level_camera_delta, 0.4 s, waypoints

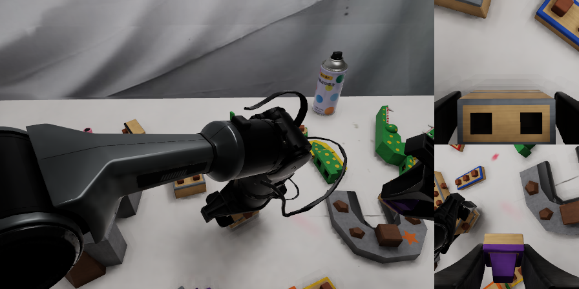R 218 304 218, -45 79 42, 77 58 -28, 31. L 20 432 305, -19 94 29, 86 1 51, 80. Camera 471, -3 68 73, 100 5 0

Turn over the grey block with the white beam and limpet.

R500500500500499501488 L500498503500500499490
